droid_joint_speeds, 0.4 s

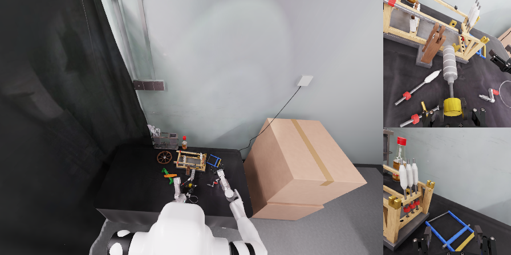R joints 11 33 -27 -80 16 -6 -2, 587 -223 86, 94 31 -11, 33 -90 30, 71. L joints 14 1 30 -110 -33 24 26, 412 -18 66, 81 -34 -48, -6 -86 50, 28. Camera -54 -29 1213, 69 3 -73, 7 -100 3

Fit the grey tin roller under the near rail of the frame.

[0.00, 0.00, 0.00, 0.00, 0.00, 0.00, 0.00, 0.00, -0.27, 0.01, 0.15, 0.30, -0.05, -0.35, 0.09, 1.00]
